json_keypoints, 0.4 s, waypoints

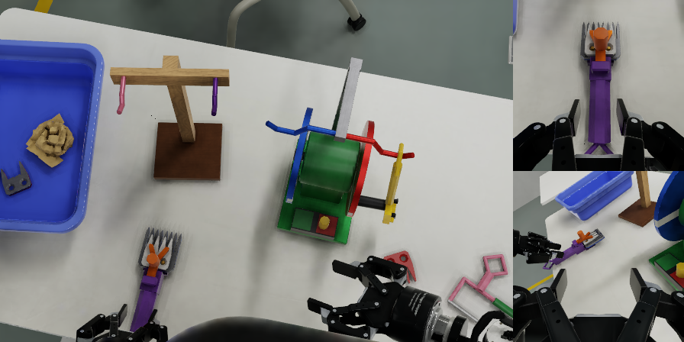R 256 -22 156, 17 91 -38, 87 -32 -37, 76. L 158 248 42, 64 5 -77, 7 -100 -1, 47. Camera 78 32 1034, 35 9 -93, 25 -97 0
{"right": {"points": [235.9, -131.0, 201.9, 214.5, -6.8, 173.8, 297.6, -37.3, 138.0]}, "left": {"points": [81.3, 241.5, 134.3, 160.1, 214.5, 41.7, 155.5, 281.0, 42.4]}}

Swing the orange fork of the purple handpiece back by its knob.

{"right": {"points": [235.7, -131.1, 201.7, 213.9, -6.8, 173.6, 297.7, -37.5, 137.5]}, "left": {"points": [90.5, 240.4, 108.8, 170.0, 212.8, 16.8, 165.2, 280.1, 17.2]}}
